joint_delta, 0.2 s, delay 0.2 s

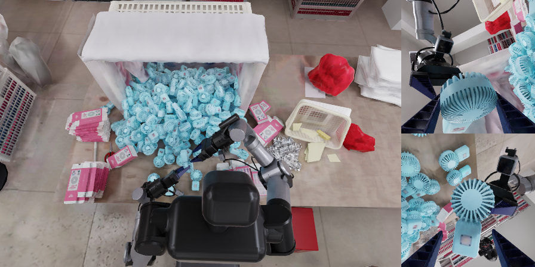R joints -59 -27 28 -92 -92 86 78, 321 94 321, -29 68 -68, -87 11 48, 70. L joints 21 19 3 -104 131 66 -42, 282 118 271, 53 -83 17, 44 10 -89, 72. Camera -8 58 1348, 41 0 -91, 2 -100 1

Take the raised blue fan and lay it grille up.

R555506465503470464487501 L458468465633593579614459
